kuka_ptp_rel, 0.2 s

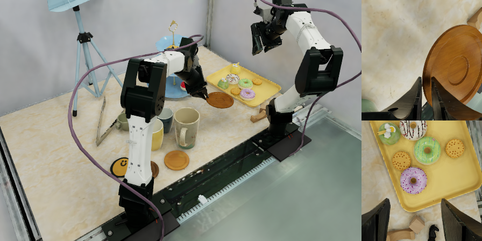R joints -31 54 66 -57 -12 -12, 228 -406 244, 68 -18 -71, -25 -97 0, 52. L joints -55 111 93 -36 19 -30, 222 -127 140, 6 -65 -76, -54 -66 53, 9. Camera -439 467 797, 61 -44 -66, -59 -81 0

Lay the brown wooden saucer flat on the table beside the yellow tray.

L: PTP_REL {A1 -0.66, A2 3.01, A3 -1.89, A4 4.91, A5 0.42, A6 0.58}
L: GRIP(0.0)
